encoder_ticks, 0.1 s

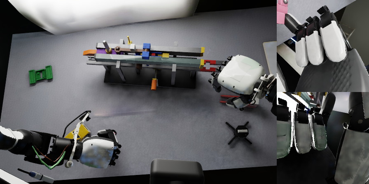R joints -27 -29 41 -61 17 -2, 344 -139 167, -45 54 -72, -73 -68 -6, 29, tips 48 101 69, 50 47 74, 23 76 8, 36 74 -7, 49 74 -22. L joints 86 -38 41 50 -63 100, 195 216 69, 1 2 -100, -24 -97 -2, 15, tips 27 -99 62, 26 -57 65, 13 -81 2, 28 -79 -10, 44 -78 -23. Camera 142 22 852, 28 12 -95, 7 -99 -11
1741,1723,2519,1350,2242,2023,29,48,101,69,50,47,74,23,76,8,36,74,-7,49,74,-22,3028,1612,2516,2619,1326,3187,15,27,-99,62,26,-57,65,13,-81,2,28,-79,-10,44,-78,-23

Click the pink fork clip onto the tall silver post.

1741,1723,2519,1350,2242,2023,35,48,100,69,50,47,74,23,76,8,36,74,-7,49,74,-22,2941,1651,2532,2671,1351,3112,0,27,-99,62,26,-56,65,13,-81,3,28,-79,-10,44,-78,-23
